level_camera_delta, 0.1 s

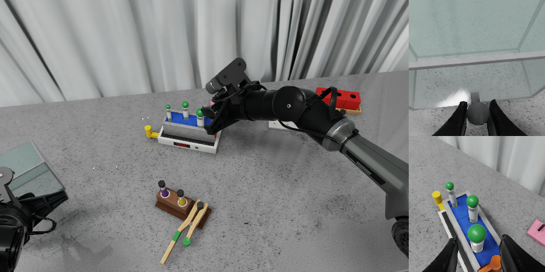R 18 492 460, -63 56 53, 64 -2 77, 33. L -353 535 238, -42 67 61, 83 1 56, 17. Camera 657, 0 80 60, 100 0 0

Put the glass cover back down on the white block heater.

R523503495498499500501 L522456518508510501483
